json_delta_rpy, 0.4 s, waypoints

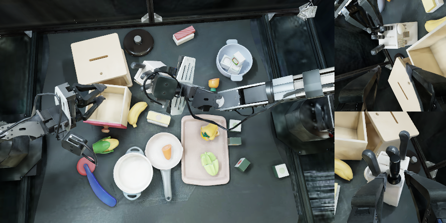R 148 -7 147, 55 66 -50, 81 -30 50, 26. L 100 141 177, 45 -77 -45, -29 35 -89, 39. Camera -97 -12 714, 24 -3 -97, -9 -100 1

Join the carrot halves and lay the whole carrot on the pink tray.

{"right": {"position": {"x": -28.5, "y": -35.0, "z": 26.2}, "rotation": {"roll": 1.7, "pitch": 3.2, "yaw": -4.0}, "grip": 0.86}, "left": {"position": {"x": -29.6, "y": -37.1, "z": -15.0}, "rotation": {"roll": 13.5, "pitch": 5.1, "yaw": -3.7}, "grip": 0.61}}
